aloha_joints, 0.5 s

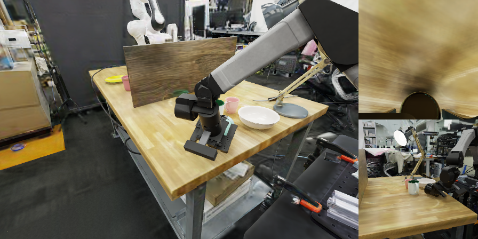R joints 27 138 97 -51 28 -85, 434 90 35, 19 -43 -88, 92 39 0, 74. Camera 94 503 387, 71 -50 -50, -58 -81 -2
[0.475, 2.402, 1.688, -0.895, 0.489, -1.492, 1.00]

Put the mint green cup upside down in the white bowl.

[0.469, 2.324, 1.701, -0.961, 0.470, -1.482, 0.62]
